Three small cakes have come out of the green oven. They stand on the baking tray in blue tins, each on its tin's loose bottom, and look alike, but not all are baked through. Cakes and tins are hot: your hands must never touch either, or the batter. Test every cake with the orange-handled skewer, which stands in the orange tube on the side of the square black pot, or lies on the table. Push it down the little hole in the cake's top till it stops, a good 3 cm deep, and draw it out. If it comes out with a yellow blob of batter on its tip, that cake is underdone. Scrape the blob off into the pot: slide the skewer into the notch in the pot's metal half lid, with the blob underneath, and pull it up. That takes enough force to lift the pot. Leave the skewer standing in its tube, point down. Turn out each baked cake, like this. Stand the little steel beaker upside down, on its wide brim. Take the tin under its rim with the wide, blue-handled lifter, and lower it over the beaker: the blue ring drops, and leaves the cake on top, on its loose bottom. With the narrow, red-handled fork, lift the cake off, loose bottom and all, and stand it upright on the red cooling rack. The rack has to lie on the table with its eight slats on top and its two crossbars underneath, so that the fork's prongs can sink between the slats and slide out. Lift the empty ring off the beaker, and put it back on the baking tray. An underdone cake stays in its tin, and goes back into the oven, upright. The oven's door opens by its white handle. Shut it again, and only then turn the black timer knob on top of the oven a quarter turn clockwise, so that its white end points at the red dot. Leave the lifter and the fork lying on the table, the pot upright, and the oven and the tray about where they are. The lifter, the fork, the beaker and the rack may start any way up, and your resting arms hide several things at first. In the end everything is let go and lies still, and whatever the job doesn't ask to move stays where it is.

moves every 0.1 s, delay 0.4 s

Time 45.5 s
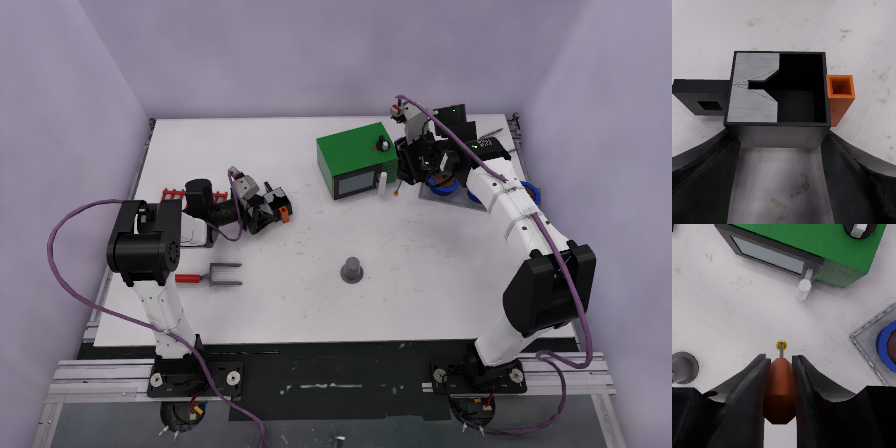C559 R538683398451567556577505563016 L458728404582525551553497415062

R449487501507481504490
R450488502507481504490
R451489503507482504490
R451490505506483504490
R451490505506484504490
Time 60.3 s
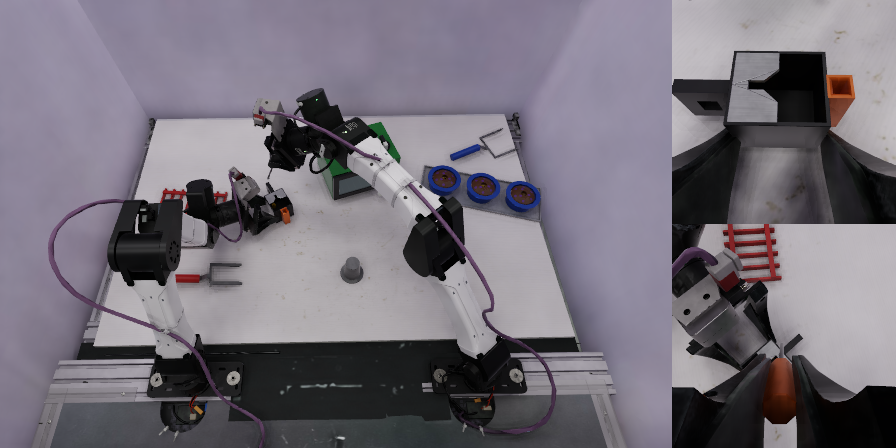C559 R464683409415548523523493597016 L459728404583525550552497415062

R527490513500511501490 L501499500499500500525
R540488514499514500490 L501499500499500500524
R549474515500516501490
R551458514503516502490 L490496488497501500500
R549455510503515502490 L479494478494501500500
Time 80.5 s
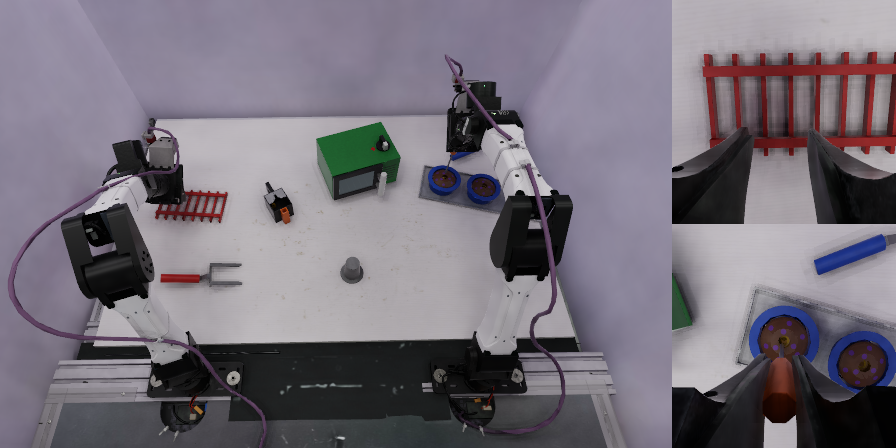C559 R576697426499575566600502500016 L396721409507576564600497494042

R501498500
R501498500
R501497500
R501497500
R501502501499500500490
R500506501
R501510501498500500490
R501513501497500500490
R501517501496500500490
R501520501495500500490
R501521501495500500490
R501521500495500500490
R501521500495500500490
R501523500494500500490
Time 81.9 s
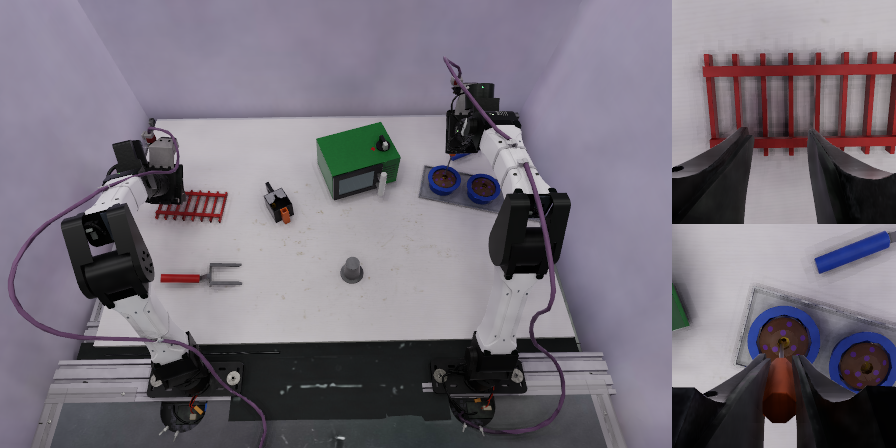C559 R576700427499576565600502500016 L396721409507576564600497494042

R500527499493500501490
R500530498492500501490
R500521497494500501490
R500515496495500501490
R500515496495500501490
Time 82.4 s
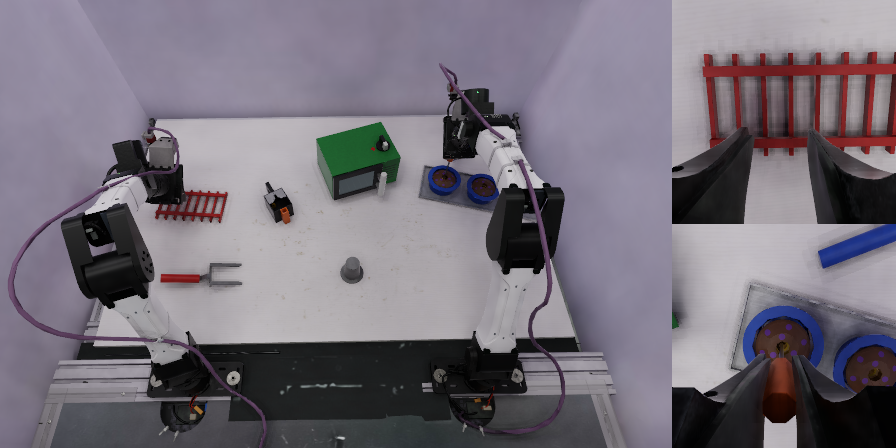C559 R576708428499580560600501499016 L396721409507576564600497494042

R500515496495500501490
R500515496495500501490
R500515496495500501490
R500499496498500501490
R500484496502500501490
R499474496504500501490
R499465495506499501490
R499455494508499501490
R500445494511500501490
R499433492514499501490
R499426491515499501490
R493435485513497501490
R486447481511495502490
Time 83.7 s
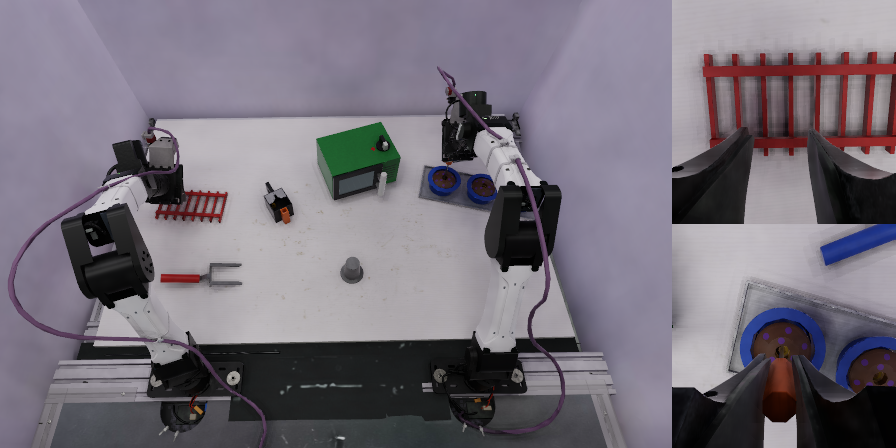C559 R576708428499580560600501499016 L396721409507576564600497494042

R475463475508492501490
R464473473506489501490
R457476473506487501490
R455475475507486501490
R457474475508487502490
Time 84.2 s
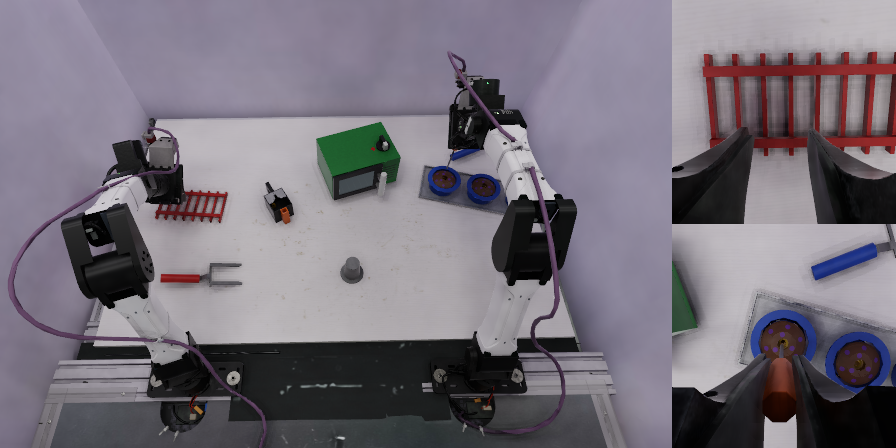C559 R576692425499572569600502500016 L396721409507576564600497494042

R459473476509488502490
R459473476509488502490
R460474477508489503490
R461475477508490502490
R462477477508490502490
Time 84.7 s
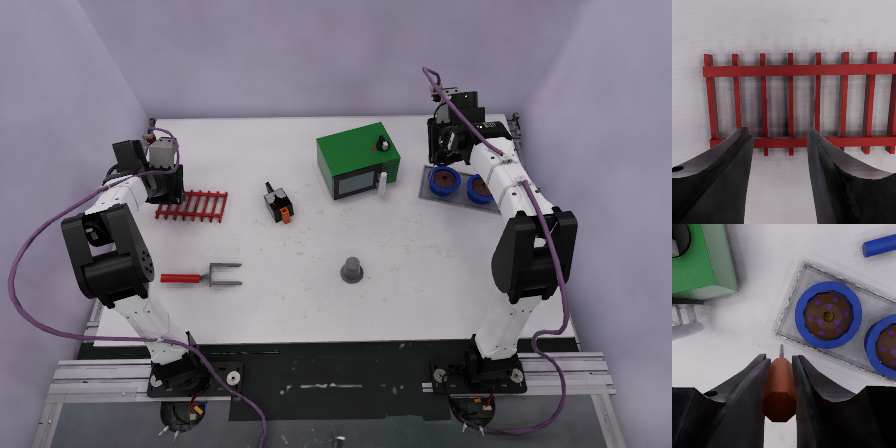C559 R561692415490573567599502512016 L396721409507576564600497494042

R462478478507490502490
R461477479507491502490
R461477483507491503490
R461478484507491503490
R460476489508491503490
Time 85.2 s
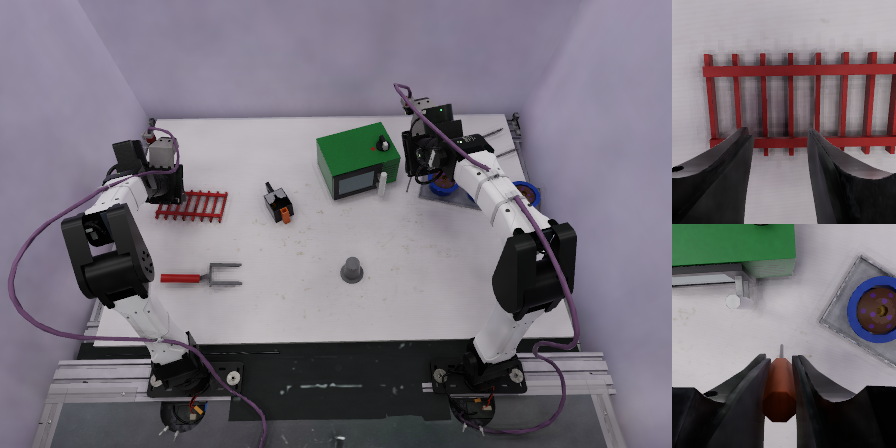C559 R544692405479572566596503528016 L396721409507576564600497494042

R457474493508492503490
R456474494508492503490
R456475496507492503490
R456478497506492503490
R458481497504492502490
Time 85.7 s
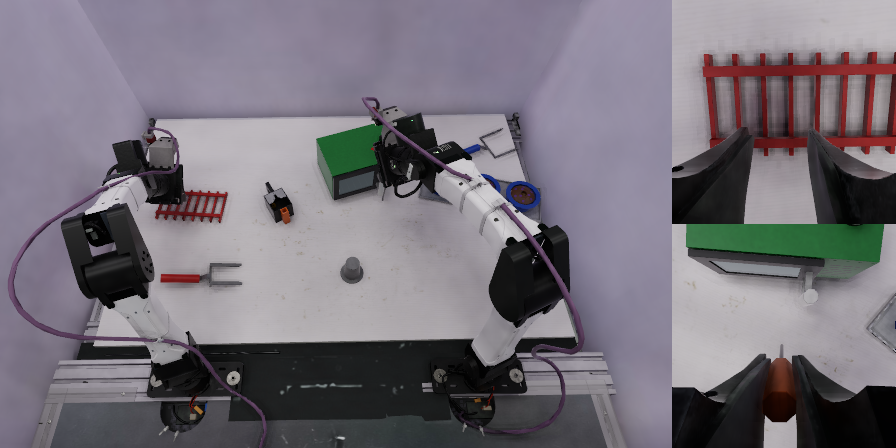C559 R530691400471572563592503539016 L396721409507576564600497494042

R458483497503492501490
R459484496502491500490
R459484495502490500490
R458485494503489500490
R457484494503489501490
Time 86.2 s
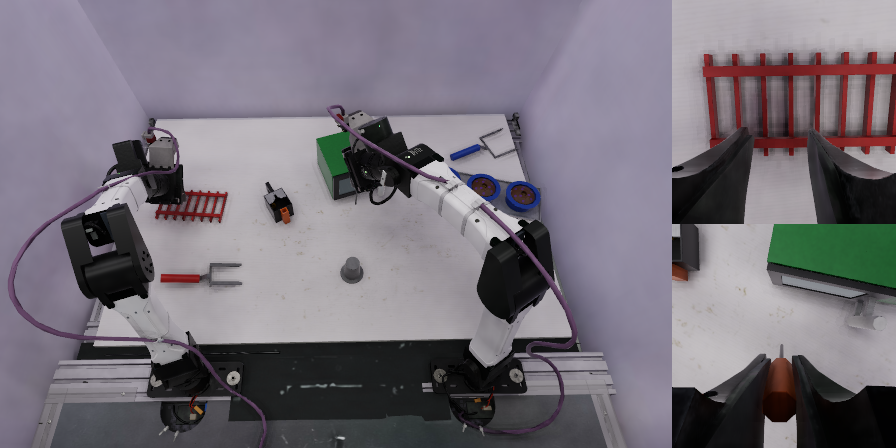C559 R511690397462570560586503551016 L396721409507576564600497494042

R455483493503488501490
R455482494502488501490
R456482494502488501490
R457484496503488501490
R461485496504489502490
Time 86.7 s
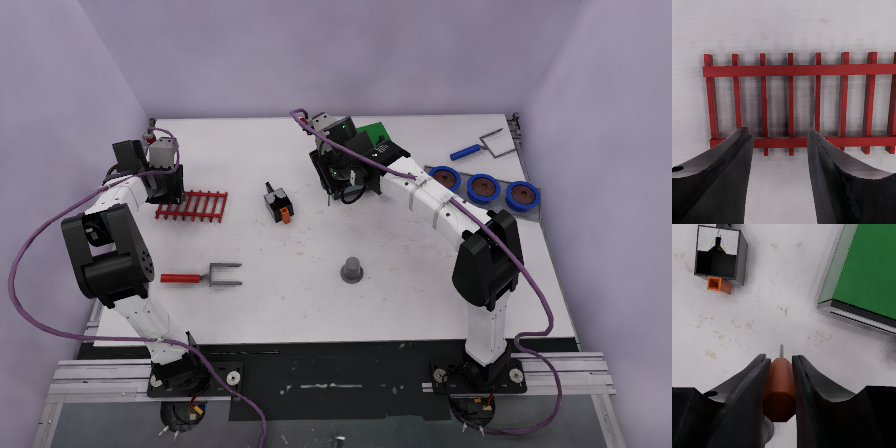C559 R496691397456571555580503560016 L396721409507576564600497494042

R470486495503491502490
R476488496503493502490
R479487498503494502490
R480487499504494502490
R484487498503495502490
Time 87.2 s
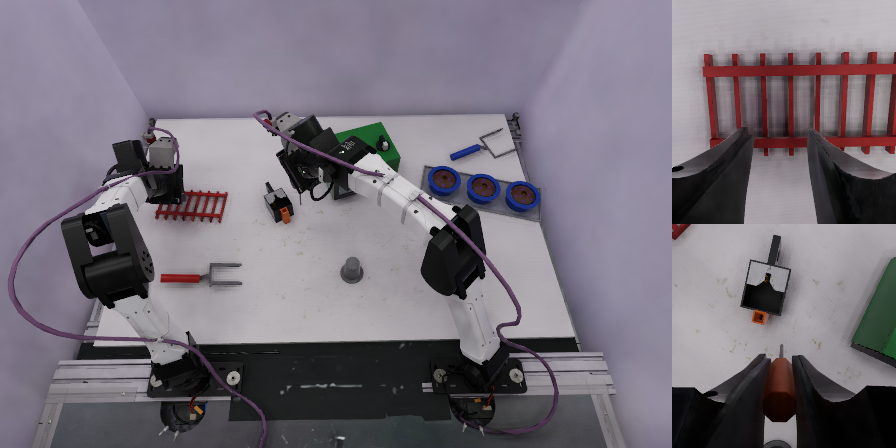C559 R477691397450570551573503568016 L396721409507576564600497494042

R489489497502495501490
R492489497502496500490
R493489498502496500490
R494490497502496500490
R494491496502495500490
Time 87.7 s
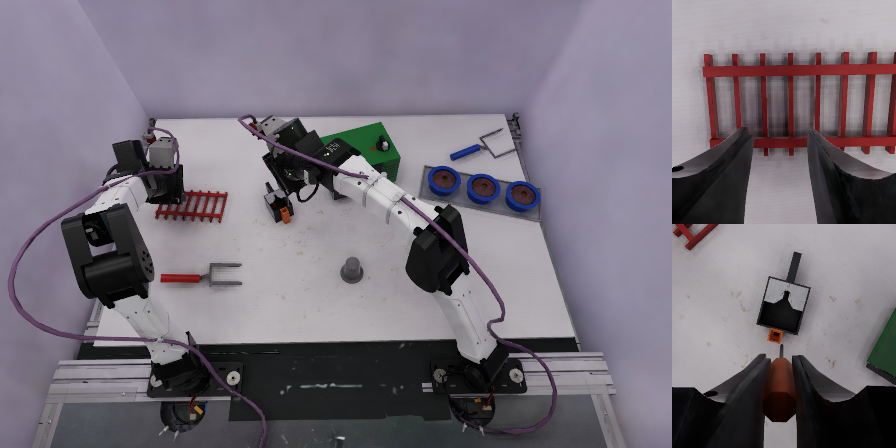C559 R472694398448570550572503570016 L396721409507576564600497494042

R494491496502495500490
R494488496502496501490
R495485496503496501490
R496482496503496502490
R496480496503496502490
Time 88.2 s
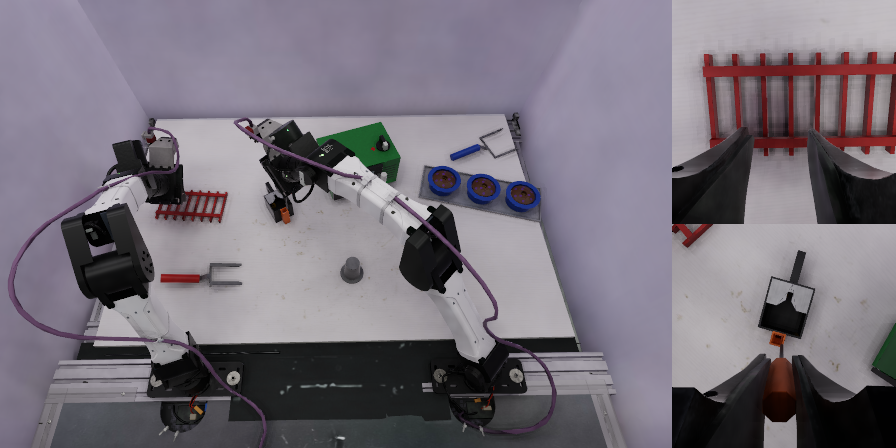C559 R470697399449571548571503570016 L396721409507576564600497494042

R496480497503496502490
R496480497503496502490
R496481497503496502490
R497483496503496502490
R497483496503496502490
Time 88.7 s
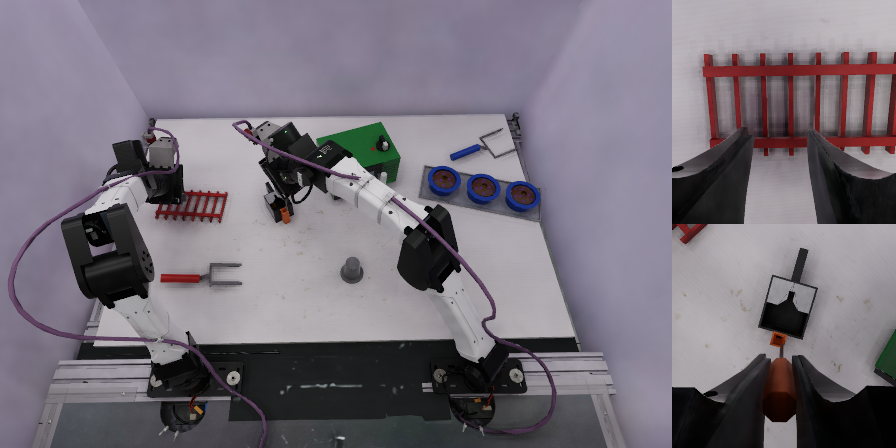C559 R470698398450572548571503570016 L396721409507576564600497494042

R497483496503496502490
R497483496503496502490
R497483496503496502490
R497483496503496502490
R497484496503496502490
R498484497503497502490
R498484498502498502490
R499484499502499502490
R500484499502500502490
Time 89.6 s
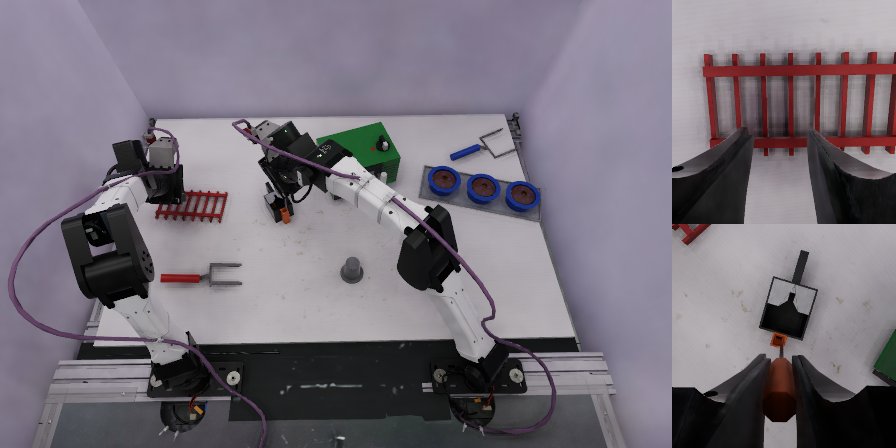C559 R470697398449572548570502571016 L396721409507576564600497494042

R500485499502500502490
R500487499
R500487499
R500487499
R500487499
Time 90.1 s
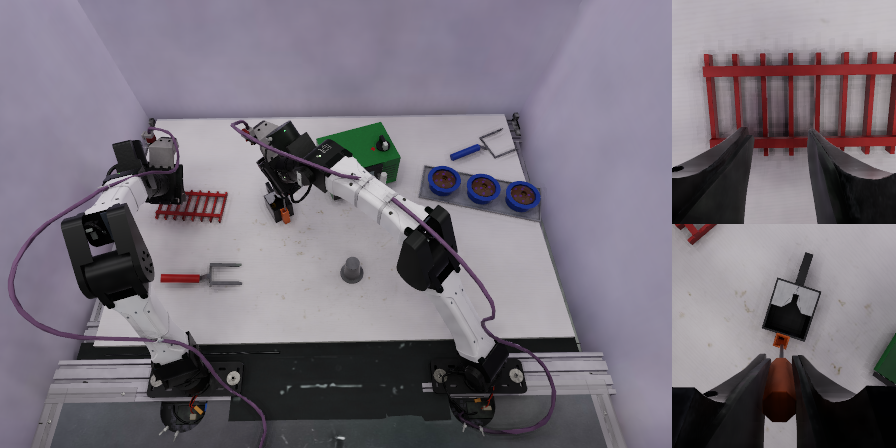C559 R469697398448572547569502572016 L396721409507576564600497494042

R500487499
R500487499
R501487500
R501488500
R502490500
R502490500
R502490500
R502490500
R502490500
R502490500
R502490500
R501492500
R501496500
R501497501
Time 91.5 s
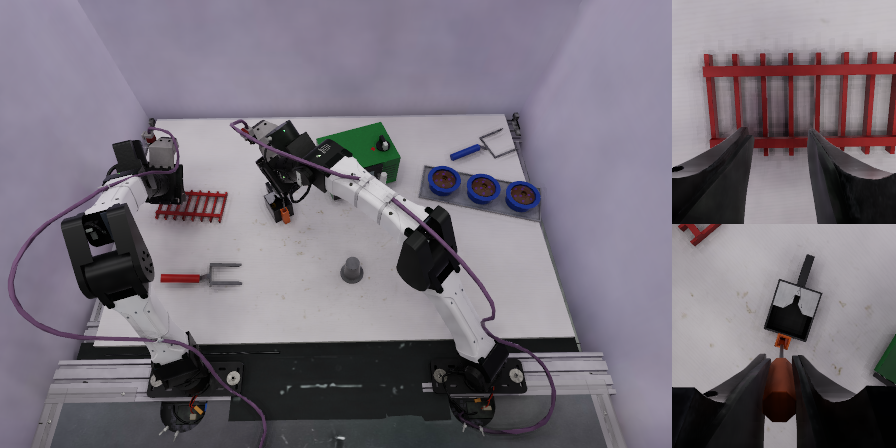C559 R469696398448571547569502573016 L396721409507576564600497494042

R501497501
R501497501
R501497501
R501498501
R501498501
R501498501
R501498501
R501498501
R501498501
R500497500501500501490
R500497500502500502490
hold
R499502501
R498506503
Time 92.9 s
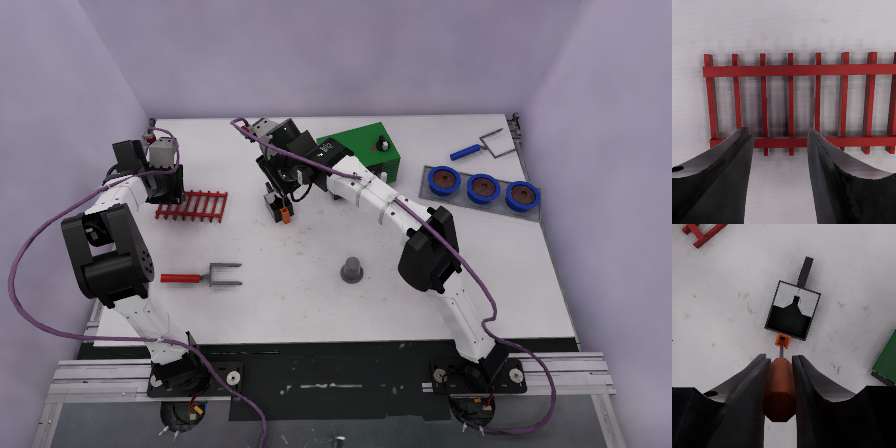C559 R469694398447570548569502573016 L396721409507576564600497494042

R498510503
R498511502
R498511502
R498511502
R498512502
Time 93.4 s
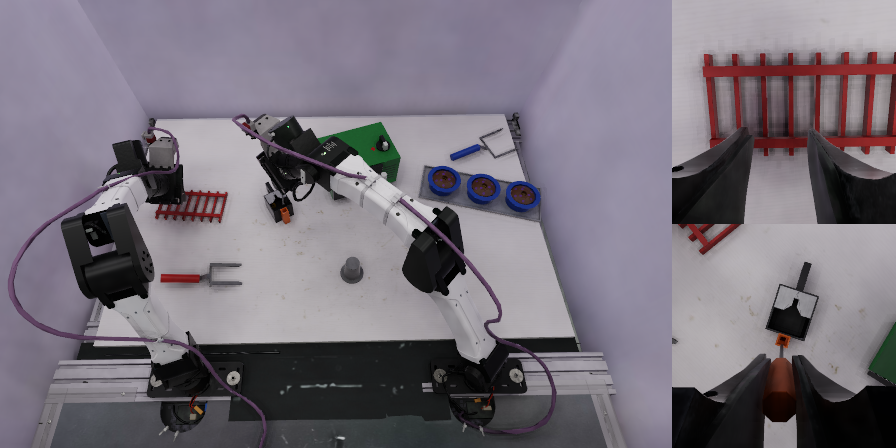C559 R469691397446568549569502573016 L396721409507576564600497494042

R498511502
R498512502
R498512502
R498512502
R499512502
R499512502
R499512502
R499511502
R498510502
R498510502
R498510502
R498510502
R499510502
R499510502
R499510501
R499507501
R499507501
R499507501
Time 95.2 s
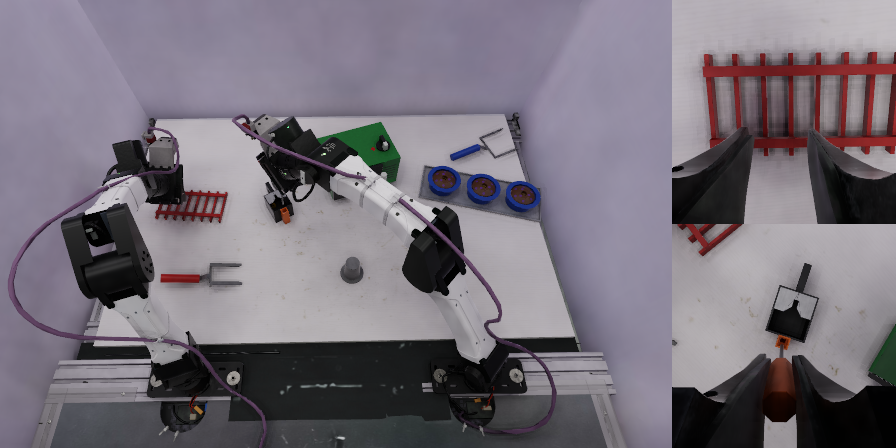C559 R469692397446568549569502573016 L396721409507576564600497494042

R500507501
R499515501498500498490
R499524502497500496490
R498528502496500496490
R498531502496500495490
R498535502495500495490
R498538503495500494490
R498538502495500494490
R498538502495500494490
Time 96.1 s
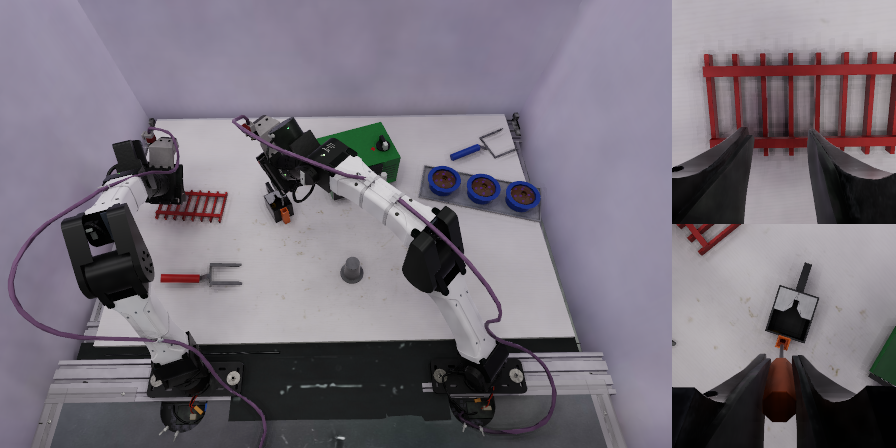C559 R469692398446568549569502573016 L396721409507576564600497494042

R499536502495500495490
R499535501495500495490
R499534501495500495490
R499535501495500495490
R499536501495500495490
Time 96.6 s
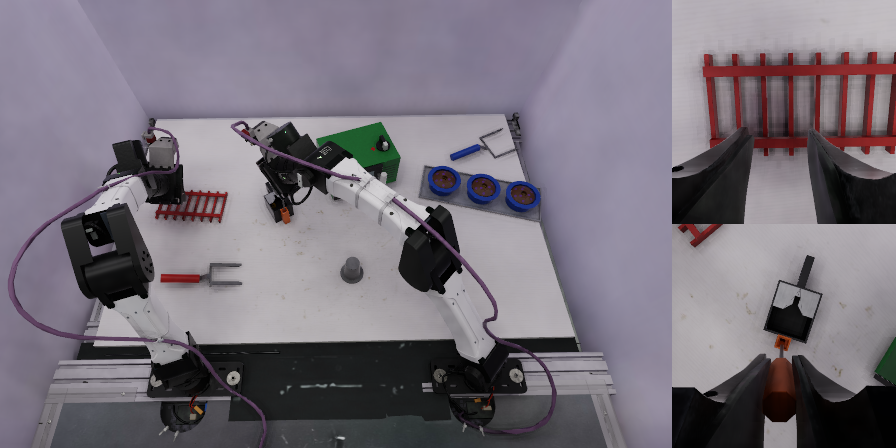C559 R469697398448571547569502573016 L396721409507576564600497494042

R500536501495500495490
R500535501495500495490
R500533500495500495490
R501531500495500495490
R501528500496500496490
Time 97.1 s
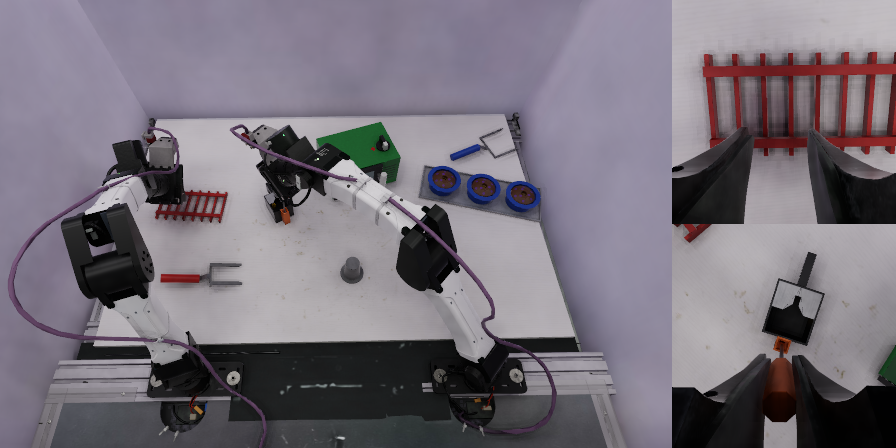C559 R468700398448572547569502573016 L396721409507576564600497494042

R501526500496500496490
R501525500496500496490
R501525500496500496490
R501525500496500496490
R501525500496500496490
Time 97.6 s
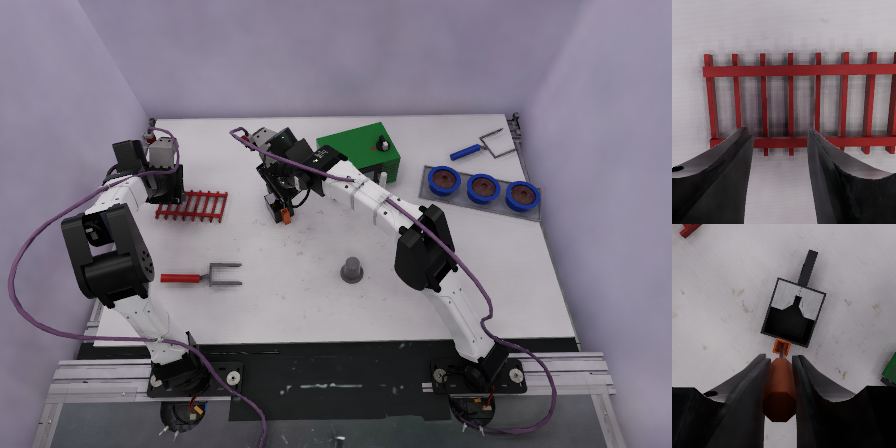C559 R468702398449573546569502573016 L396721409507576564600497494042

R501525500496500496490
R501523500497500496490
R501515500498500497490
R501504499
R501497499
R501497499
R501497499
R501497499
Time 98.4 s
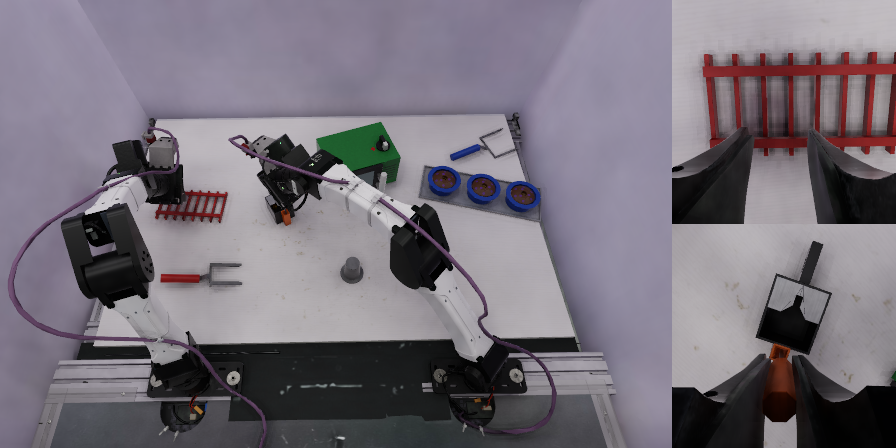C559 R468709398452576544569502573016 L396721409507576564600497494042

R501497499
R501497499
R501497499
R501497499
R501497499
R501497499 L501512505
R501497499 L501525510500501502500
R501497499 L501531512
R500497499 L502533510
R500497499 L503527507499501501500
R500496500 L504521506
R499496500 L503519506
R499496500 L503520506
R499496500 L503516503
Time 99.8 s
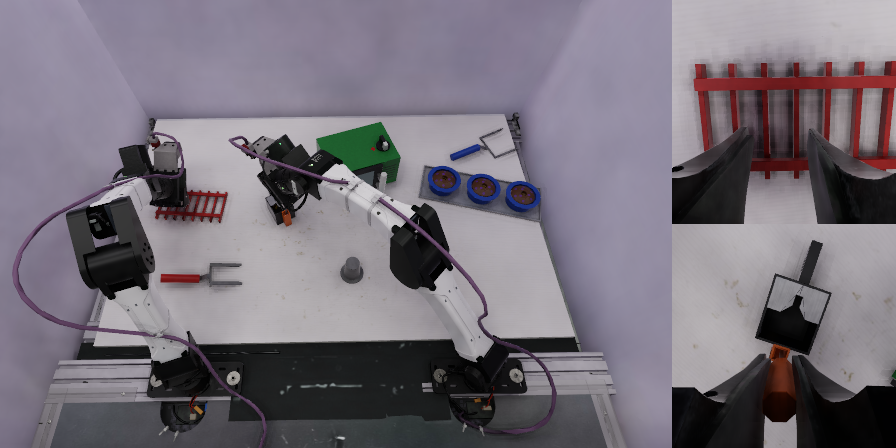C559 R468709398452577543569502573016 L396728411507577564600497493042

R499496500 L503512499499500500500
R499496500 L502509497
R499496500 L502509496
R499496500 L502508496498499500460
R499496500 L502508496498499500460
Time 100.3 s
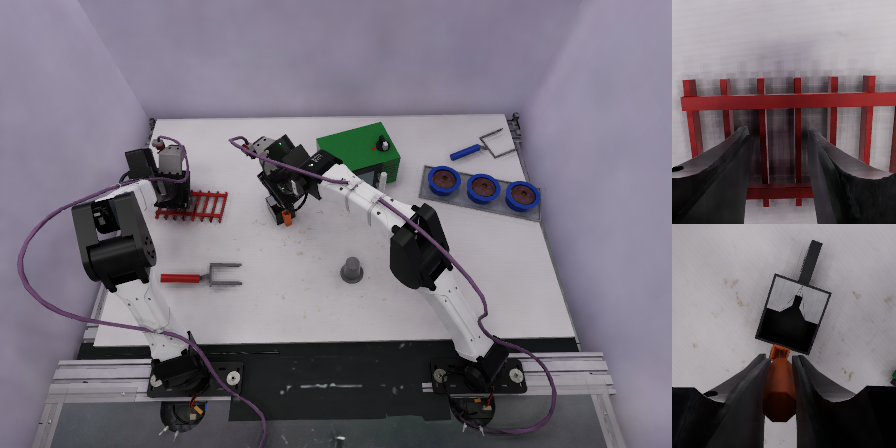C559 R469710398452577543569502573016 L396733414507576564600497493042

R499495500 L502507496498499500472
R499495500 L501507496498499500472
R499494500500500501530 L501507496498499500472
R499494500500500502530 L501506497
R499495501500500502527 L501491495
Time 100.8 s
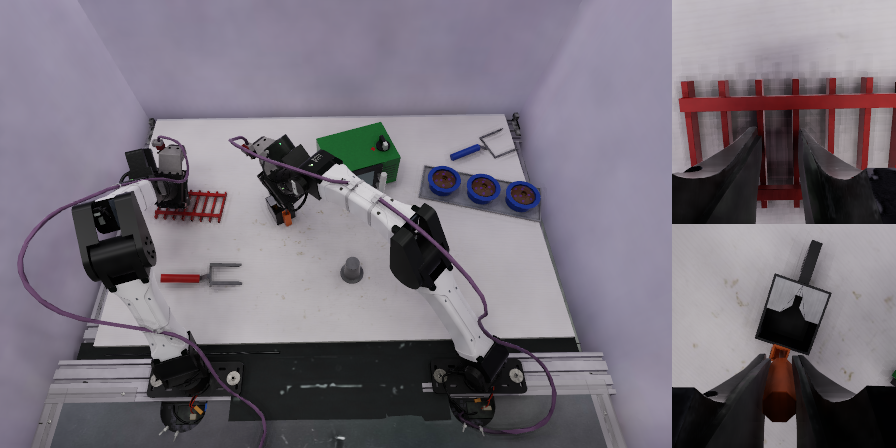C559 R469710398452577543569502573016 L396733414507576565600498493029

R499496501 L502477494
R500497501 L502466494497499500490
R499497501 L502454493
R499497501 L501443496
R510487496498501501500 L507442498508504503490
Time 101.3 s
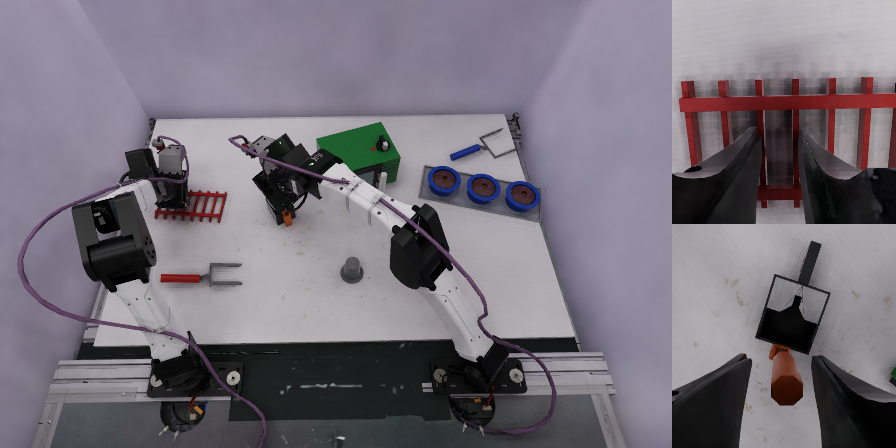C559 R469709398452577543569502573045 L396733414507576564600497493029

R520478490496503501500 L512446498515509505490
R526470483493503503500 L520454492520513507490
R528462477490503505500 L527462488523516508490
R524456481488504510500 L533465485524518509490
R519458486485504513500 L535462485527519509490
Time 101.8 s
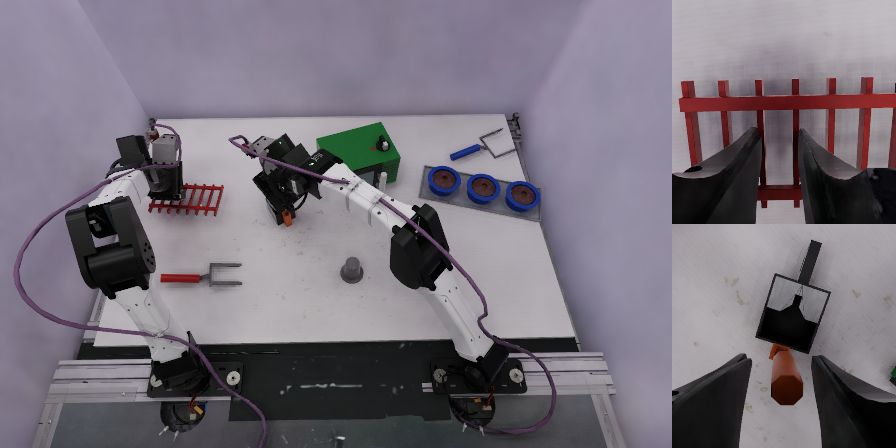C559 R469709397453577542569502573045 L396721412507577564600498493029

R515477487479504513500 L535459484528520510490
R512489487475504514500 L535459483528520510490
R510493488472504514500 L535459483528520510490
R509495487471504515500 L536462481527520509490
R508492488471504515500 L537464479527520509490
